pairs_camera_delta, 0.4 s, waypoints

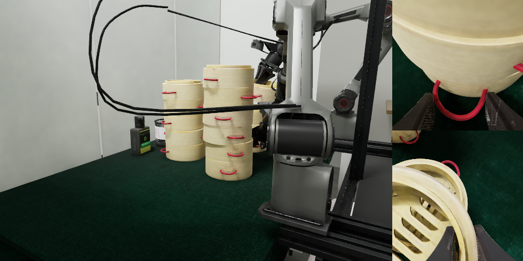R 223 -172 1040, -54 81 24, -10 -35 93, 15. L 200 48 955, -23 52 82, 95 -5 29, 41. Camera 289, 0 -98 -22

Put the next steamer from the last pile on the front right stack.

R: position x=-26 y=+18 z=+9 rotation rx=-1.1 ry=-0.3 rz=+2.6 grip=-15 | L: position x=+0 y=+0 z=+0 rotation rx=+0.0 ry=+0.0 rz=+0.1 grip=-41
